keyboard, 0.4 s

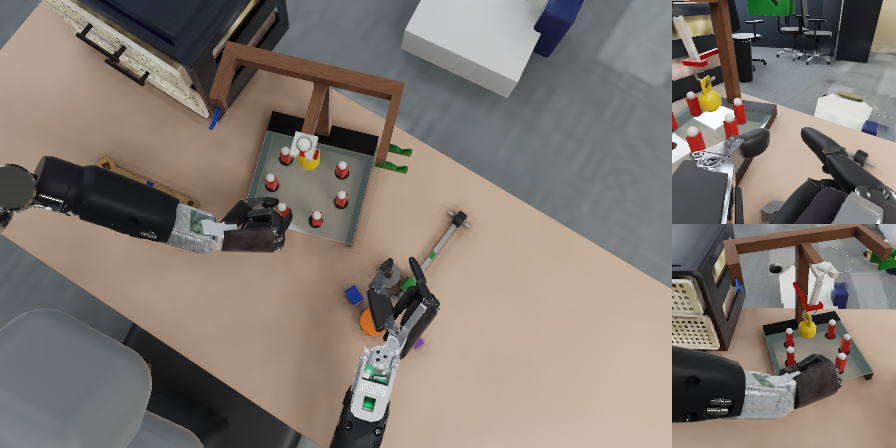R 115 953 160, -1 18 98, 100 0 1, 25, tips 23 25 160, 9 59 150, -2 34 79, -16 33 80, -26 24 71. L -79 1038 266, 60 50 62, 72 0 -70, 25, tips -23 25 160, -10 59 148, 2 34 81, 17 32 80, 27 23 72. Camera 1097, 1 97 23, 100 -1 0

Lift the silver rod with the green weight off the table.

R> d13 f13 w6 k5 q10 l14 x1 L> a17 r21 s14 z7
